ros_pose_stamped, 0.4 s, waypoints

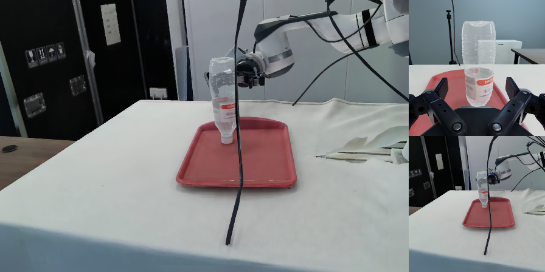R 472 -176 141, 3 100 2, 100 -3 0, 88. Camera 244 767 391, 30 -87 -38, -95 -30 -8
pose: {position: {x: 0.4719, y: -0.1757, z: 0.1411}, orientation: {x: -0.502, y: -0.490, z: -0.511, w: 0.497}}
gripper: {position: 0.0883}

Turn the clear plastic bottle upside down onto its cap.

pose: {position: {x: 0.4731, y: -0.1755, z: 0.1375}, orientation: {x: -0.506, y: -0.492, z: -0.507, w: 0.495}}
gripper: {position: 0.0882}
